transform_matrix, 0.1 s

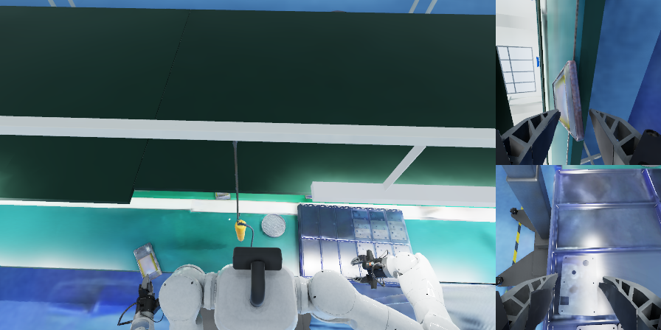R 158 -436 50, 9 54 -84, 99 -9 5, 54. L 102 465 6, 91 22 -34, -33 -7 -94, 33. Camera -121 19 1244, 57 2 -82, 4 -100 0
right matrix: 0.042 0.995 0.092 0.158 0.837 -0.085 0.541 -0.436 0.546 0.054 -0.836 0.050; gripper: 0.054
left matrix: 0.228 -0.334 0.914 0.102 -0.974 -0.075 0.216 0.465 -0.003 -0.940 -0.342 0.006; gripper: 0.033

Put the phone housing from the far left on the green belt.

right matrix: 0.042 0.995 0.092 0.159 0.837 -0.086 0.541 -0.437 0.546 0.054 -0.836 0.050
left matrix: 0.230 -0.334 0.914 0.102 -0.973 -0.076 0.217 0.465 -0.003 -0.939 -0.343 0.004; gripper: 0.000
